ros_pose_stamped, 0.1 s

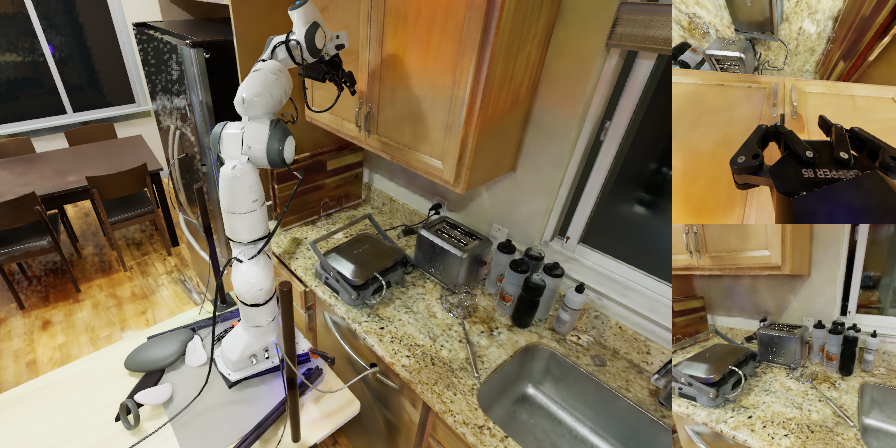R 570 302 708, 58 3 -82, -5 100 0, 59. Camera -319 -803 1060, 51 67 -55, 80 -60 0
pose: {position: {x: 0.5699, y: 0.3020, z: 0.7081}, orientation: {x: -0.022, y: 0.953, z: 0.009, w: 0.303}}
gripper: {position: 0.0591}

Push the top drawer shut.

pose: {position: {x: 0.5514, y: 0.3017, z: 0.6936}, orientation: {x: -0.002, y: 0.954, z: -0.002, w: 0.300}}
gripper: {position: 0.0603}
